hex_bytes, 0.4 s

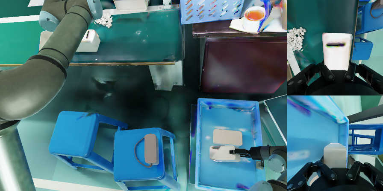R 294 1367 190, -79 60 11, -59 -80 8, 88. L -486 717 681, -22 97 3, -15 0 -99, 74. Camera 1584, -18 89 42, 98 20 0

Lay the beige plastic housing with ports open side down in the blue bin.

7F75D683B8167FE7FD000BCCA2F59C6EA84C8A19FB
